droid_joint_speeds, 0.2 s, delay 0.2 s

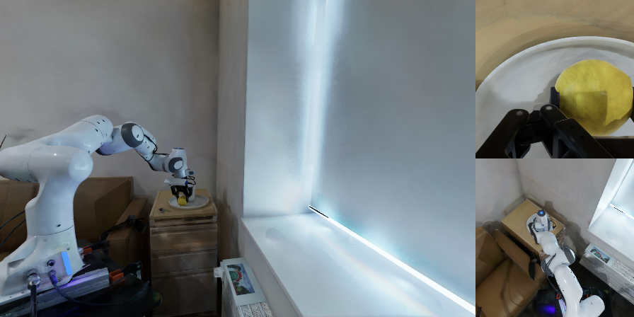R joints 32 66 -18 -62 21 134 -12, 745 296 84, 13 5 -99, -37 93 0, 62. Camera -204 -844 553, 79 59 -13, 60 -80 2

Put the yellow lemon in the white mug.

[0.04, -0.25, -0.04, -0.17, -0.03, -0.09, -0.01, 0.75]
